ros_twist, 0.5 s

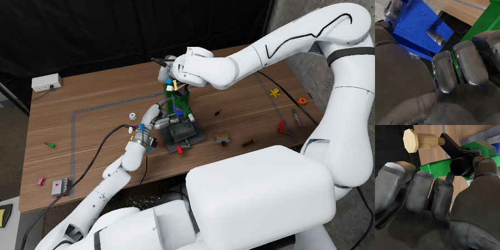R 484 -7 349, 24 -53 -82, -91 -41 0, 38, tips -65 -138 233, -61 -187 234, -30 -144 134, -9 -147 131, 10 -154 122. L 480 4 207, 5 -94 -33, 100 6 -1, 74, tips -70 127 225, -73 220 225, -30 153 127, -9 155 124, 10 161 115. Camera -82 119 993, 52 -14 -84, -27 -96 0

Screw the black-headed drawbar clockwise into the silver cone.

right_twist: {linear: {x: 0.002, y: 0.002, z: 0.001}, angular: {x: 0.00, y: 0.01, z: 1.37}}
right_gripper: {position: 0.041}
right_thumb: {thumb_x: 0.000, thumb_y: 0.000, thumb_z: 0.000}
right_index: {index_x: 0.000, index_y: 0.000, index_z: 0.000}
right_middle: {middle_x: 0.000, middle_y: 0.000, middle_z: 0.000}
right_ring: {ring_x: 0.000, ring_y: 0.000, ring_z: 0.000}
right_little: {little_x: 0.000, little_y: 0.000, little_z: 0.000}
left_twist: {linear: {x: -0.001, y: 0.002, z: -0.004}, angular: {x: 0.00, y: 0.00, z: 0.00}}
left_gripper: {position: 0.033}
left_thumb: {thumb_x: 0.000, thumb_y: 0.000, thumb_z: 0.000}
left_index: {index_x: 0.000, index_y: 0.000, index_z: 0.000}
left_middle: {middle_x: 0.000, middle_y: 0.000, middle_z: 0.000}
left_ring: {ring_x: 0.000, ring_y: 0.000, ring_z: 0.000}
left_little: {little_x: 0.000, little_y: 0.000, little_z: 0.000}
